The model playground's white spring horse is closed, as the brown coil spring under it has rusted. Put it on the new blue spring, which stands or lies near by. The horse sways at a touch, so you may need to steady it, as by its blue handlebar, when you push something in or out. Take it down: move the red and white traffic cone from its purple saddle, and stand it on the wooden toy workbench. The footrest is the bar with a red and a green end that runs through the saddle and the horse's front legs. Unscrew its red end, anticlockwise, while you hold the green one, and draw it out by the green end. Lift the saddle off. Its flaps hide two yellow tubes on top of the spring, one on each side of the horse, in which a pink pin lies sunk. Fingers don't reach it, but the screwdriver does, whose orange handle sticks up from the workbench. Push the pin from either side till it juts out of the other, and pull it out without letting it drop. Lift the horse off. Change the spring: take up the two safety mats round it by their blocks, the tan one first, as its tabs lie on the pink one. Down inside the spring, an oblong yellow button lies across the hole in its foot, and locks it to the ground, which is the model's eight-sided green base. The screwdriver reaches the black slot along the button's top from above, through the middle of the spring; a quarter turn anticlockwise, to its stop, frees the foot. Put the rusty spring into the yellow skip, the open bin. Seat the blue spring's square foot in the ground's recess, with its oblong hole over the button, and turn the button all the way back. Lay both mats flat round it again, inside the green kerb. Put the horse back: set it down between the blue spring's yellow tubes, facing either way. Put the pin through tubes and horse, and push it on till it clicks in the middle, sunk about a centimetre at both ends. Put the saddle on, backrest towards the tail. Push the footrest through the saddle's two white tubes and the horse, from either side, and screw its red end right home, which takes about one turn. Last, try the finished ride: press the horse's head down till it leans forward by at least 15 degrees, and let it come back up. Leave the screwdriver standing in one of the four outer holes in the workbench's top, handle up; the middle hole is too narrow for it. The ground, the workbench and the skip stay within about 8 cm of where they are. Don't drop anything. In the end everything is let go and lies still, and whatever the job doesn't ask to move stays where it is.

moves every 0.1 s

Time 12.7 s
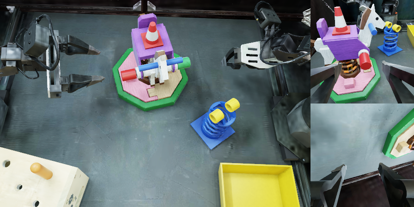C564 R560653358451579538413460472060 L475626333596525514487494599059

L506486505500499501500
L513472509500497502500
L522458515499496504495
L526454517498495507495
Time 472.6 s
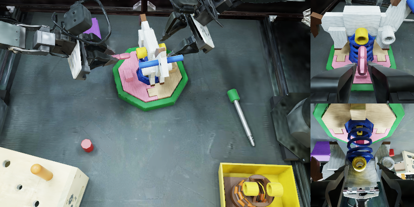C564 R510637355432569475532498405050 L482637347584552519475504597014

R486499500501500503500
R485498500502500503500
R486497500502499503500
R490496499502499502500
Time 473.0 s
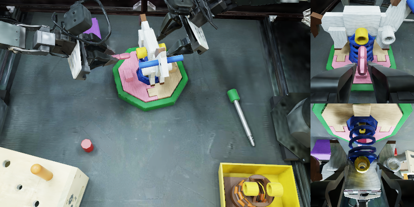C564 R507638356430568476532500405050 L482637347584552519475504597014

R494496499
R498498497
R500500496500499500500
R502502496499499500500
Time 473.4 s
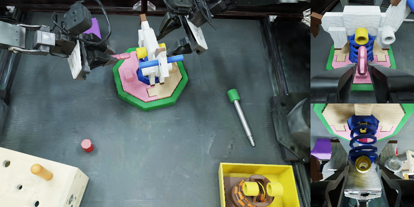C564 R506638356430567477532500405050 L482637347584552519475504597014

R504504494498499499500
R503503496
R502502496
R501501497
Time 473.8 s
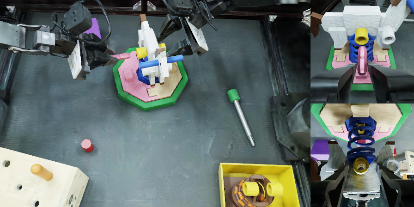C564 R507639355430568475532499405050 L482637347584552519475504597014

R501501498
R501501498
R501501498
R501501498
R501501498
R501501498
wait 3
R500500500500500500460
R500500500500500500460
R500500500500500500463
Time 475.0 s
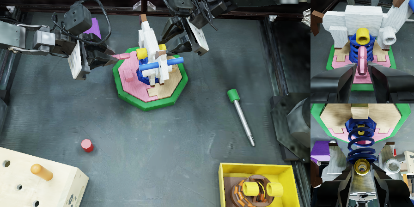C564 R507639355431568476532499405028 L482637347584552519475504597014

R500500498500500500473
R500500498500500500473
R499499498500500500473
R499499498
R500500498
R500500498
R500500498
R499499498
R500500498
R500500498
R500500498
R500500498
R499499498
R499499498
R499499498
R499499498
R499499498
R500500497
R500500498
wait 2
L503501500501501501490
L505502500501502502490
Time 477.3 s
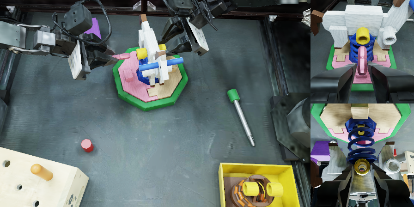C564 R507639355431568476532499405028 L482637347583552519475504597014

L507502500
L508500501502502502490
L509499501502501502490
L508499500
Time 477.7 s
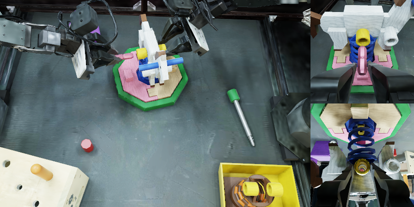C564 R507639355431568476532499405028 L483638348582554519477502597014

L506499499
L504499499
L503498500
L502498502500500498490
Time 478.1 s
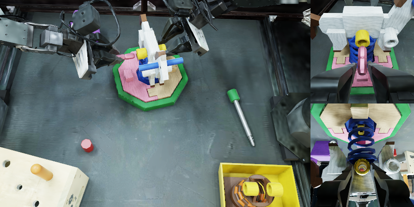C564 R507639355431568476532499405028 L484638348582554519477502597014

L502498502
L501498502
hold
L500501502
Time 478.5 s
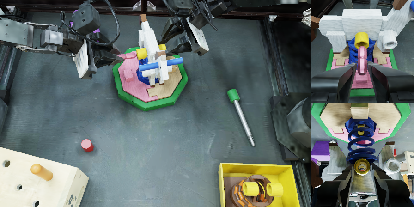C564 R507639355431568476532499405028 L485637347583553518477502597014

L500501502
L499500502
L499500502
hold
L502500500
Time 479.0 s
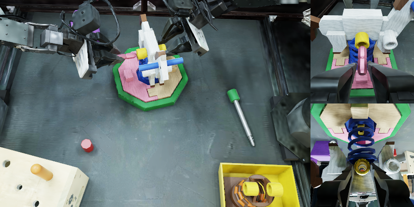C564 R507639355431568476532499405028 L485637348583553518477502597014

L504500499501500501490
L505500499
L507499499
L507498499
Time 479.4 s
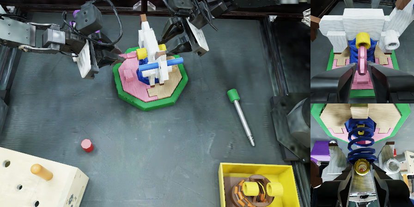C564 R507639355431568476532499405028 L486637348582554519476501597014

L507498500
L506498500
L506498499
L508497500
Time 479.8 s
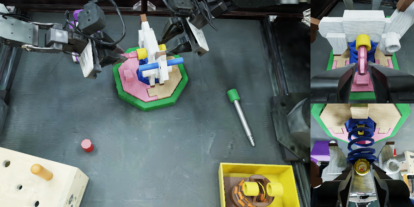C564 R507639355431568476532499405028 L487637348582554519476501597014

L509499500
L509499501
L510498502
L509499502
